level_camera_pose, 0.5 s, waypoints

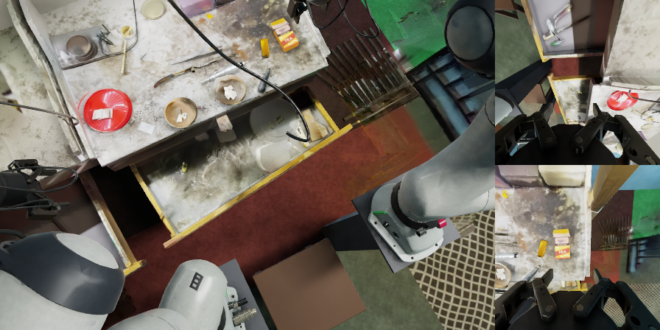R 188 886 695, 3 100 2, 90 -4 42, 88. L -467 854 164, 36 91 19, -47 0 88, 88. Camera 1021, 0 97 25, 100 0 0
R547721424503600502590496542088 L383713291536591519453500588088

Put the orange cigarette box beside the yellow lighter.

R549719420500600500590500544088 L383713291536591519453500588087
